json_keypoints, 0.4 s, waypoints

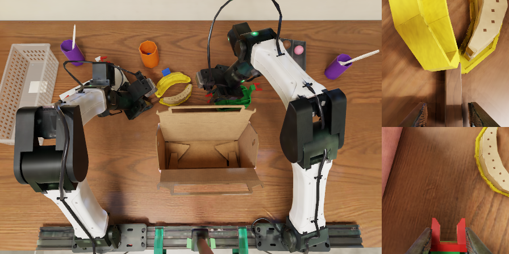R 401 -38 88, -18 52 -84, 97 25 -5, 26. L 416 172 17, 32 -56 -77, -86 -51 1, 35. Camera 61 33 788, 33 -1 -94, 0 -100 1
{"right": {"points": [422.2, -99.6, 188.5, 378.5, -43.4, 89.2, 423.2, -31.7, 86.9]}, "left": {"points": [378.3, 239.0, 109.4, 392.7, 158.3, 17.6, 439.9, 186.2, 16.8]}}

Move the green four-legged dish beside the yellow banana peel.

{"right": {"points": [422.8, -96.3, 185.4, 393.2, -34.1, 86.6, 412.5, -28.6, 86.3]}, "left": {"points": [378.3, 238.0, 111.0, 392.4, 157.9, 18.4, 440.6, 186.6, 17.9]}}
